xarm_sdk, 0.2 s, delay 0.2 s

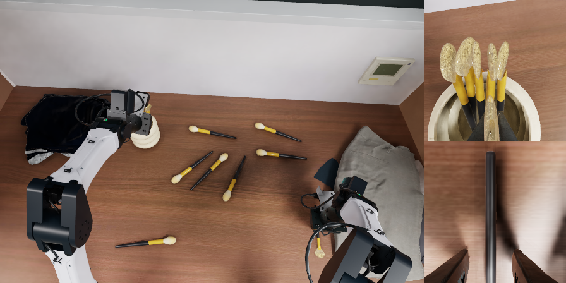R 259 -395 15, 1 1 -100, -2 -100 -1, 33. L 552 197 125, 63 -7 -77, -14 -99 -3, 6. Camera 65 -45 903, 47 0 -88, 5 -100 2
right.set_servo_cartesian([259.0, -394.9, 14.5, -179.4, -0.5, -1.4])
right.set_gripper_position(311)
left.set_servo_cartesian([552.0, 196.5, 124.8, -178.0, -39.4, -9.3])
left.set_gripper_position(59)

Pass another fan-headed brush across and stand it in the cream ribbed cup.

right.set_servo_cartesian([256.7, -395.0, 13.1, -179.6, -0.1, -1.4])
right.set_gripper_position(314)
left.set_servo_cartesian([548.7, 195.5, 126.9, -177.3, -39.5, -10.6])
left.set_gripper_position(0)
